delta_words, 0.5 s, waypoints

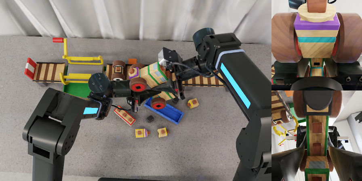R 56 587 234, -84 52 -14, 0 -26 -96, 47. L 65 615 226, 100 -5 1, 0 -27 -96, 31. Camera 845, -1 94 33, 100 1 0

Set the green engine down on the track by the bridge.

R right 0 tipaway 0 close 47 L right 0 tipaway 0 close 31
